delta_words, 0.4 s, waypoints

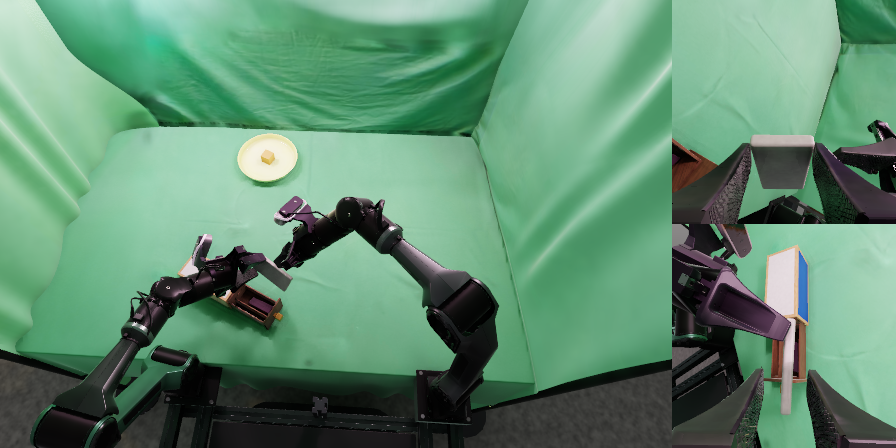R -100 811 364, -67 74 -8, 41 46 79, 33. L -172 858 362, 72 52 46, 43 -85 30, 49. Camera 1019, 1 88 48, 100 -1 0

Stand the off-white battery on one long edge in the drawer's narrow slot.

R left 6 down 25 near 10 tipnear 1 cw 2 tipright 1 open 1 L close 43
